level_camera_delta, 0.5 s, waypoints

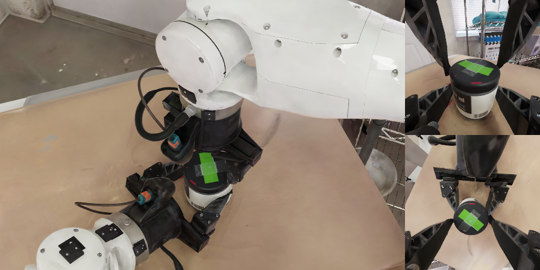R 9 625 370, 0 100 -1, -78 0 63, 70. L 7 674 368, 67 32 67, 71 -1 -70, 72. Camera 716, 0 83 56, 100 0 0

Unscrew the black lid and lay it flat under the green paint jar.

R500496502501398500483 L500498501501500500485
